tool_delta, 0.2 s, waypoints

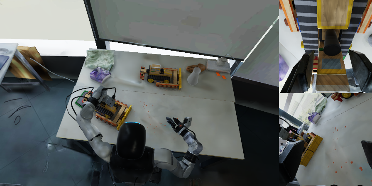R 198 994 400, -56 16 81, 61 74 27, 81. L -254 1001 523, -23 96 12, -44 0 -90, 49. Camera 1107, 0 86 51, 100 0 0

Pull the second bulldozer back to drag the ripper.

R500500500500500500501 L498500507500499500499
